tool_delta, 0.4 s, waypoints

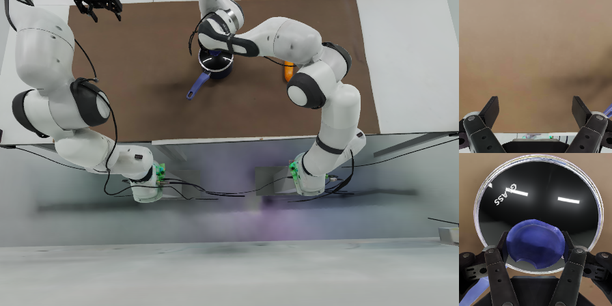R -64 1013 706, -1 100 -1, 98 1 22, 63. L -466 808 700, 2 100 -7, 100 -2 5, 87. Camera 1137, 0 98 21, 100 0 0

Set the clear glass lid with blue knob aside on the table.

R499506450498501501460
